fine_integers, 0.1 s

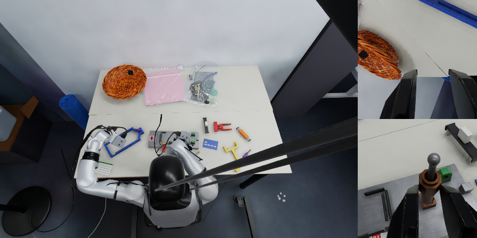R 312 -79 105, 81 -30 -51, -36 -93 -3, 18. L 337 303 172, 57 7 -82, -66 62 -42, 28. Camera -104 -33 1046, 49 -1 -87, -5 -100 -2
31170,-7926,10470,25543,-4973,14608,1767,33657,30290,17229,-11300,22839,-2743,2798

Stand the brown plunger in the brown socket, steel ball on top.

31625,-8416,10038,25290,-4689,14637,272,33650,30295,17224,-11306,22833,-2736,2764
